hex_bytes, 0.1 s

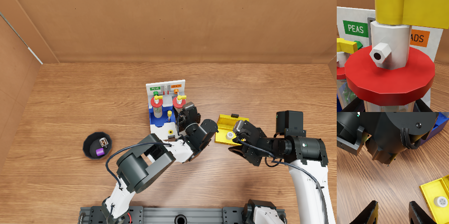R 215 682 228, -59 74 31, 50 3 87, 32. L 38 772 420, -42 11 90, 91 -2 42, 38. Camera 923, -1 89 46, 100 1 0

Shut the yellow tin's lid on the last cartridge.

800800800800800800A997BE80780F8008047F2B4F
